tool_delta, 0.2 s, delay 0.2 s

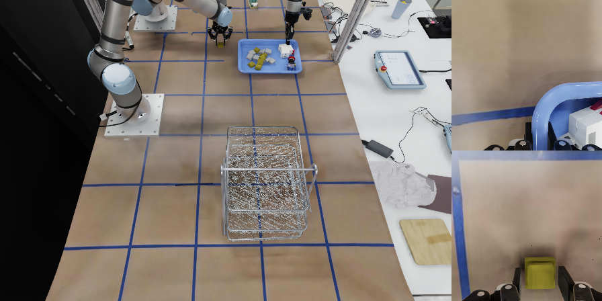R -37 968 1248, 0 100 -5, 100 0 1, 41. L 343 967 1249, -1 96 -26, -2 -26 -96, 16. Camera 988, -1 87 49, 100 1 0

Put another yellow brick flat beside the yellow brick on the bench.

R499501476501501482501 L500500500500500500484
